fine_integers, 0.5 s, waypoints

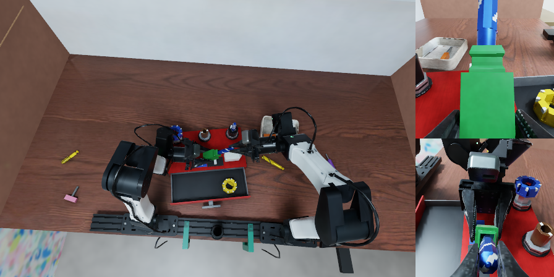R 260 -26 187, -7 95 -30, 99 9 7, 14. L 256 53 102, 7 -99 -15, -100 -7 0, 30. Camera -15 52 931, 38 1 -92, 7 -100 1
25968,-2615,18715,-13238,-15315,-10492,1362,25619,5331,10216,13740,-12759,11804,2998

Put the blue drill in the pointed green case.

25765,-404,15671,-13861,-14848,-9988,0,25570,5293,10361,13622,-12749,11820,0
